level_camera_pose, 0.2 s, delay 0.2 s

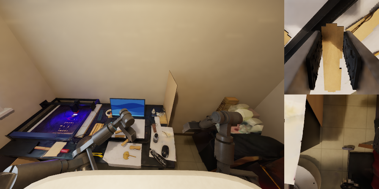R 367 647 410, 0 94 35, 100 0 -1, 94. L -116 746 408, 0 100 1, 70 0 -71, 20. Base. Camera 828, 0 58 81, 100 0 0
R592662353500594535600500499094 L471686352500600501570500429020 B500500500

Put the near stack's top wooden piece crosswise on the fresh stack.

L479687345500600500596500474016
